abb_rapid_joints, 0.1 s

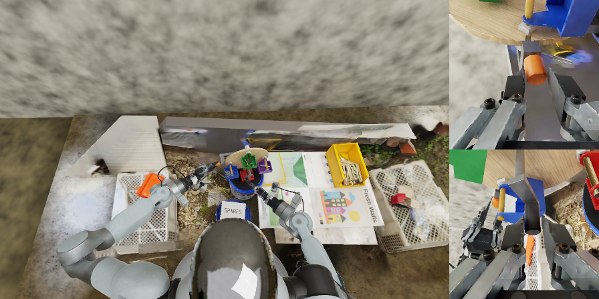R joints 98 -59 -156 112 93 -28 -5, 426 -88 177, 69 69 -22, 5 -34 -94, 16. L joints 27 -32 39 -96 40 -12 -18, 510 60 196, 59 -79 -14, -8 11 -99, 22. Camera 59 8 1267, 44 1 -90, -1 -100 -2
T_ROB_R: MoveAbsJ [98.5,-59.1,-156.5,111.9,92.6,-28.2,-4.8], vmax, fine, tool0;
T_ROB_R: g_MoveTo 16.0;
T_ROB_L: MoveAbsJ [26.9,-32.4,39.0,-96.0,39.9,-11.7,-18.4], vmax, fine, tool0;
T_ROB_L: g_MoveTo 21.6;

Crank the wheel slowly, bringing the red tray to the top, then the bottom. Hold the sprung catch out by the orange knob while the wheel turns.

T_ROB_R: MoveAbsJ [96.5,-58.7,-155.8,113.0,92.4,-27.8,-5.5], vmax, fine, tool0;
T_ROB_R: g_MoveTo 30.1;
T_ROB_L: MoveAbsJ [27.4,-31.2,39.1,-97.0,39.8,-11.6,-19.1], vmax, fine, tool0;
T_ROB_L: g_MoveTo 36.4;
